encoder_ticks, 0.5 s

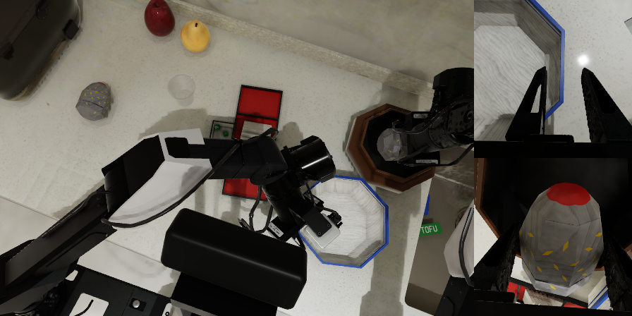R joints 8 131 -127 57 -1 79, 488 -268 101, 18 4 -98, -93 -32 -18, 67. L joints -53 138 -116 41 -28 68, 231 -126 111, -38 -60 -70, -84 54 0, 29. Camera 156 0 781, 27 8 -96, 32 -95 1
2141,3533,604,2699,2035,2943,67,1446,3614,732,2520,1735,2827,29

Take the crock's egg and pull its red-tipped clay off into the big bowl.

2169,3331,992,2352,2051,2830,52,1446,3614,732,2520,1735,2827,30
